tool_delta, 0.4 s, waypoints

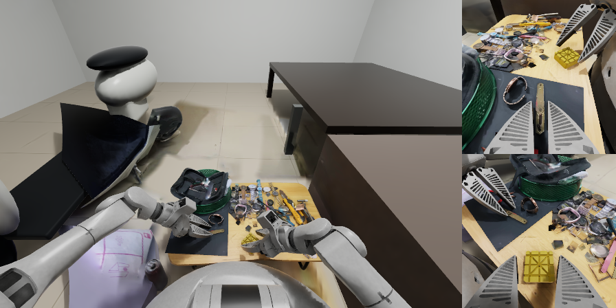R 85 697 395, -43 79 44, 71 0 70, 77. L -91 712 442, 65 74 17, 24 0 -97, 26. Base. Camera 738, 0 58 81, 100 -1 0

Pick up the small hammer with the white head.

R513556448488502512501 L521500479500500500502 B500500500
